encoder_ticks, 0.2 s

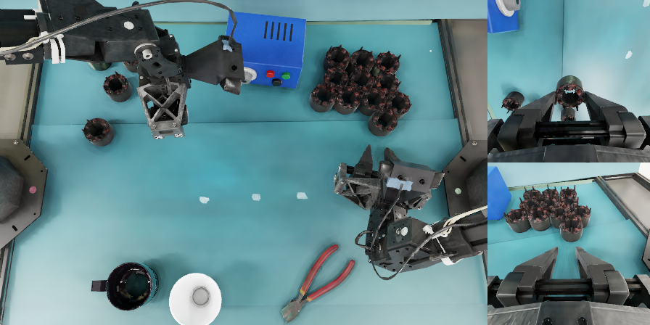R joints 24 22 46 130 -80 -18, 74 -245 37, 90 -18 -39, -19 -98 0, 29. L joints 21 7 17 0 65 15, 129 122 105, 0 0 -100, -99 -10 0, 46. Camera -129 3 677, 28 0 -96, 0 -100 0
2317,2301,2570,3527,1137,1841,29,2283,2132,2247,2046,2789,2215,46

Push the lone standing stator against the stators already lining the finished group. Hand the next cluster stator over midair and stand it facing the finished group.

2352,2307,2532,3520,1102,1818,64,2246,2180,2168,2046,2814,2156,20
